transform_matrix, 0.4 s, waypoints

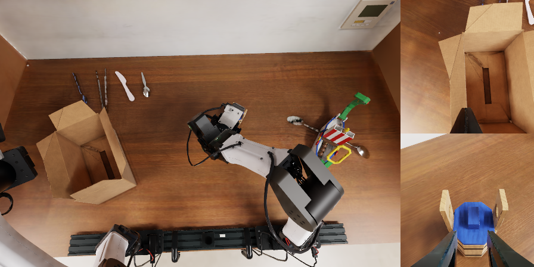R 398 -100 97, 73 -49 -48, -56 -83 0, 26. L 200 418 325, 53 22 -82, 39 -92 0, 0. Camera 67 31 793, 36 -2 -93, -3 -100 0
right matrix: 0.395 -0.556 0.731 0.398 -0.267 -0.831 -0.488 -0.100 0.879 -0.002 -0.476 0.097; gripper: 0.026
left matrix: 0.756 0.387 0.528 0.200 0.319 -0.922 0.220 0.418 0.572 0.002 -0.820 0.325; gripper: 0.000

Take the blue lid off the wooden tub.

right matrix: 0.399 -0.564 0.723 0.426 -0.262 -0.826 -0.500 -0.122 0.879 0.010 -0.477 0.076; gripper: 0.025
left matrix: 0.755 0.388 0.528 0.200 0.320 -0.922 0.220 0.418 0.572 0.003 -0.820 0.325
